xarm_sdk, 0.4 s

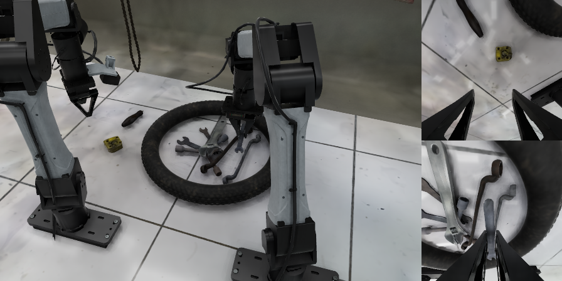R 341 -72 71, -7 -2 -100, 6 -100 2, 16. L 260 333 136, -1 0 -100, -71 -71 0, 64. Camera -339 -181 641, 72 21 -66, 28 -96 0
right.set_servo_cartesian([340.9, -72.1, 71.1, 178.9, 3.9, 3.6])
right.set_gripper_position(141)
left.set_servo_cartesian([259.8, 332.8, 136.3, 179.8, 0.4, -45.2])
left.set_gripper_position(551)

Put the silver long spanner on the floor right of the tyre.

right.set_servo_cartesian([347.7, -69.3, 92.0, 180.2, 0.7, 3.7])
right.set_gripper_position(0)
left.set_servo_cartesian([259.8, 332.8, 136.0, 179.9, 0.3, -45.1])
